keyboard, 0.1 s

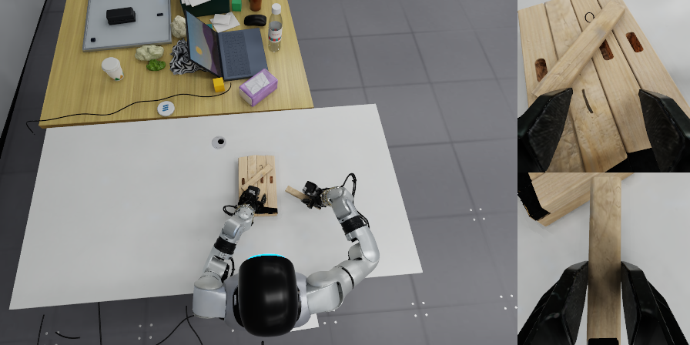R 158 1056 349, -51 81 29, 50 1 86, 24. L -14 1068 370, 26 62 74, 95 -1 -32, 53. Camera 1132, -1 92 39, 100 1 0

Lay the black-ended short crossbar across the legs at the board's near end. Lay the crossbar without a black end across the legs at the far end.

R> x11 L> d2 s1 z2
